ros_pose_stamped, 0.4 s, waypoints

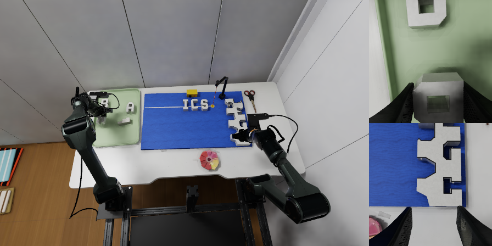R 230 -298 175, 49 0 -87, 0 -100 0, 46. L 448 439 59, 23 -1 -97, -3 -100 1, 42. Camera -169 14 1057, 47 -3 -88, -6 -100 0
right_pose: {position: {x: 0.2301, y: -0.2976, z: 0.1754}, orientation: {x: 0.967, y: 0.001, z: 0.254, w: 0.000}}
right_gripper: {position: 0.0463}
left_pose: {position: {x: 0.4483, y: 0.4393, z: 0.0588}, orientation: {x: 0.993, y: -0.014, z: 0.117, w: 0.004}}
left_gripper: {position: 0.0418}

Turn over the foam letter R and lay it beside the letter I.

right_pose: {position: {x: 0.2304, y: -0.2975, z: 0.1756}, orientation: {x: 0.967, y: 0.001, z: 0.254, w: 0.000}}
right_gripper: {position: 0.0458}
left_pose: {position: {x: 0.4497, y: 0.4410, z: 0.0648}, orientation: {x: 0.993, y: -0.013, z: 0.121, w: 0.000}}
left_gripper: {position: 0.0209}
